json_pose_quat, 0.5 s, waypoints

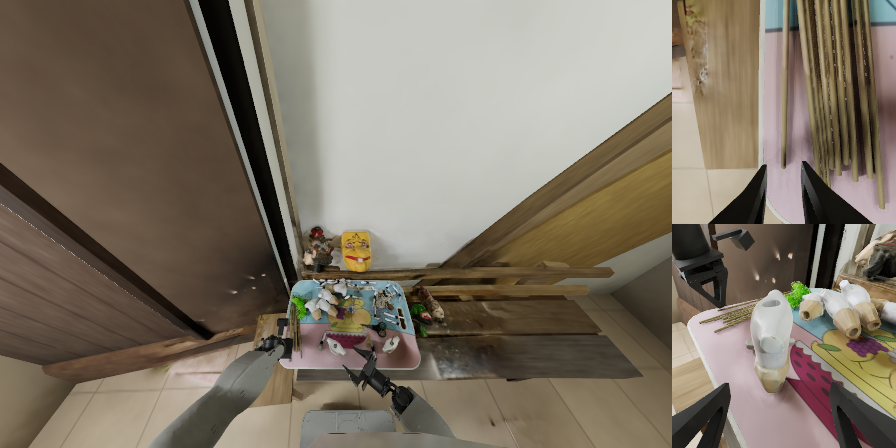R 319 7 63, 59 79 -16, 80 -60 0, 69. L 365 287 26, 25 5 -97, 0 -100 -5, 24. Base. Camera 156 60 957, 72 0 -70, 0 -100 0
{"right": {"position": [0.319, 0.007, 0.063], "rotation": [0.287, -0.682, -0.342, -0.580], "gripper": 0.069}, "left": {"position": [0.365, 0.287, 0.026], "rotation": [0.026, -0.992, 0.004, -0.124], "gripper": 0.024}, "base": [0.000, 0.000, 0.000]}

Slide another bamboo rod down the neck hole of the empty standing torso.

{"right": {"gripper": 0.070}, "left": {"position": [0.364, 0.283, 0.020], "rotation": [0.024, -0.992, 0.001, -0.121]}, "base": [0.000, 0.000, -0.001]}
